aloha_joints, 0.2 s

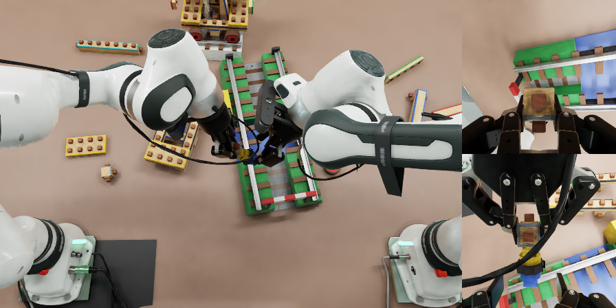R joints 50 -12 11 -144 42 147 -52, 216 -43 245, -11 47 -87, 97 -12 -20, 67. L joints -45 -2 -14 -131 -32 134 -123, 220 22 234, -24 -33 -91, 97 -13 -21, 32. Camera -93 19 1035, 35 1 -94, 0 -100 -1
[-0.792, -0.028, -0.250, -2.289, -0.550, 2.344, -2.144, 0.36, 0.867, -0.216, 0.194, -2.508, 0.739, 2.573, -0.906, 0.76]

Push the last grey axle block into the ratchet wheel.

[-0.792, -0.028, -0.250, -2.289, -0.552, 2.349, -2.142, 0.00, 0.874, -0.179, 0.204, -2.496, 0.769, 2.602, -0.918, 0.76]
